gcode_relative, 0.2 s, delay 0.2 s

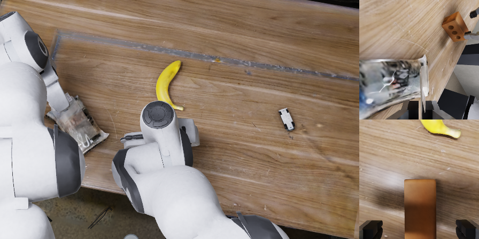R 443 97 78, 0 0 -100, 28 -96 0, 78. L 498 384 120, -43 -43 -79, -56 -56 61, 3. Camera 155 -5 1285, 30 5 -95, 18 -98 0

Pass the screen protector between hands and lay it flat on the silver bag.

T1 G91 G1 X0.2 Y-1.0 Z-11.9 A0.0 B0.0 C0.0 S78.0
T2 G91 G1 X6.5 Y6.4 Z-20.2 A-0.2 B0.5 C-0.4 S0.0
